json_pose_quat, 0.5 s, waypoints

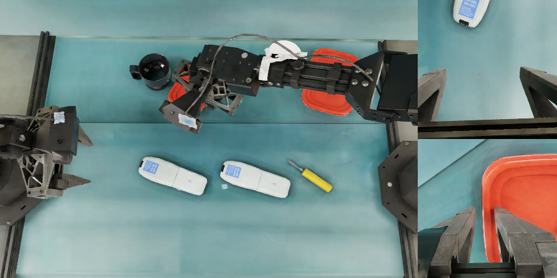R 190 20 39, 6 4 -100, 52 85 7, 17. L 10 240 157, 2 -46 -89, -100 -4 1, 66. Camera -144 7 835, 29 1 -96, 2 -100 0
{"right": {"position": [0.190, 0.020, 0.039], "rotation": [0.024, 0.270, 0.962, 0.029], "gripper": 0.017}, "left": {"position": [0.010, 0.240, 0.157], "rotation": [0.167, 0.702, -0.671, 0.171], "gripper": 0.066}}

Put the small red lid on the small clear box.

{"right": {"position": [0.189, 0.022, 0.044], "gripper": 0.018}, "left": {"position": [0.010, 0.241, 0.157], "gripper": 0.067}}
